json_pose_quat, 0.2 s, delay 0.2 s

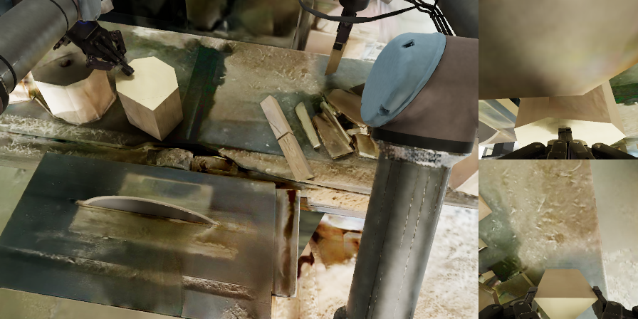R 812 -392 119, 0 0 -100, 92 -40 0, 64. L 716 184 124, -37 -67 -65, 88 -48 0, 1. Camera 77 -4 760, 49 -9 -87, -10 -99 5
{"right": {"position": [0.812, -0.392, 0.119], "rotation": [0.002, 0.836, 0.549, 0.000], "gripper": 0.064}, "left": {"position": [0.716, 0.184, 0.124], "rotation": [0.215, 0.780, 0.464, -0.362], "gripper": 0.001}}

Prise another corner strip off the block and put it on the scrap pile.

{"right": {"position": [0.811, -0.390, 0.099], "rotation": [0.000, 0.835, 0.550, -0.001], "gripper": 0.024}, "left": {"position": [0.715, 0.184, 0.121], "rotation": [0.214, 0.779, 0.464, -0.363], "gripper": 0.000}}
